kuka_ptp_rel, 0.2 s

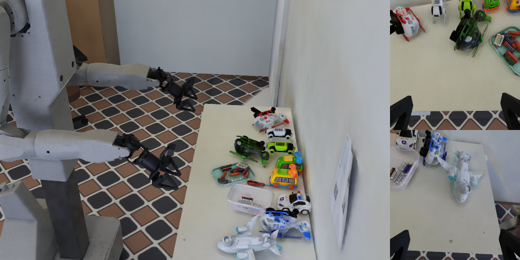R joints 6 -9 1 99 -1 -39 0, 598 -274 279, 80 -5 -60, 3 -99 13, 90. L joints -6 9 0 -97 1 41 -1, 589 294 257, 76 9 -64, 0 -99 -14, 89. Torso joints -41. Base. Camera 811 -1436 1303, -10 82 -56, 99 12 0

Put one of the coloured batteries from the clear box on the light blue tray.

R: GRIP(89.4)
L: GRIP(89.1)
SET_base({forward 8.9, left -4.0, turn_left -0.04})
